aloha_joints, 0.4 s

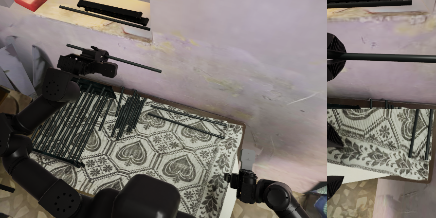R joints -77 -92 76 -140 -146 46 -63, 315 -280 187, 33 5 -94, 15 -99 0, 48. L joints -87 73 -62 -112 -10 36 -69, 581 374 416, 73 -1 -69, -69 1 -73, 11. Camera 12 -63 1303, 42 13 -90, 30 -95 0
[-1.527, 1.276, -1.089, -1.962, -0.180, 0.626, -1.198, 0.12, -1.345, -1.612, 1.319, -2.440, -2.556, 0.801, -1.095, 0.51]

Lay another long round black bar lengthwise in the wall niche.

[-1.614, 1.193, -1.045, -1.525, -0.198, 0.274, -1.135, 0.00, -1.345, -1.612, 1.319, -2.440, -2.556, 0.801, -1.095, 0.52]
